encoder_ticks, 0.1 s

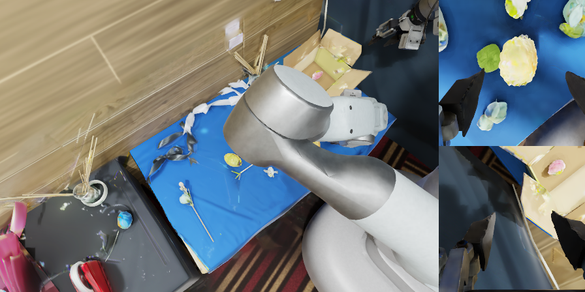R joints -111 -11 83 121 -15 8 -70, 444 -339 225, 38 -5 -92, 58 79 20, 54. L joints 125 70 -78 -125 -139 17 -42, 336 4 96, 23 -16 -96, -73 -68 -6, 75. Camera 192 471 897, 38 -22 -90, -61 -79 -6
786,1918,2987,3422,1877,2143,1249,54,3476,2847,1163,624,464,2240,1569,75

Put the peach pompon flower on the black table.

786,1918,2987,3422,1877,2143,1249,54,3487,2856,1167,630,462,2232,1562,75
